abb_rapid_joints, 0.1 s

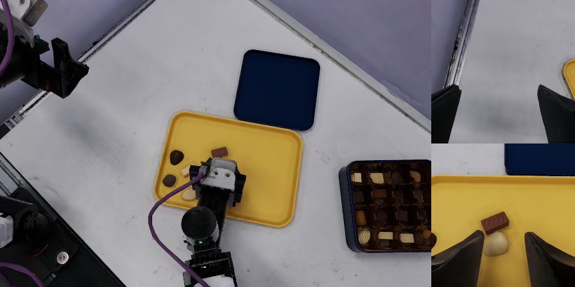R joints 54 125 61 49 23 5, 367 105 48, 83 50 -24, 52 -86 1, 45. L joints 28 58 52 -27 14 9, 293 421 223, 84 17 -51, 20 -98 0, 86. Camera 247 -6 762, 19 20 -96, 68 -73 -2
T_ROB_R: MoveAbsJ [54.4,125.2,60.7,49.5,22.8,5.3], vmax, fine, tool0;
T_ROB_R: g_MoveTo 45.2;
T_ROB_L: MoveAbsJ [27.9,57.6,52.1,-26.7,14.0,8.6], vmax, fine, tool0;
T_ROB_L: g_MoveTo 86.3;

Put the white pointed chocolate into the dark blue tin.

T_ROB_R: MoveAbsJ [54.9,125.4,60.7,50.6,21.5,4.8], vmax, fine, tool0;
T_ROB_R: g_MoveTo 45.6;
T_ROB_L: g_MoveTo 86.4;
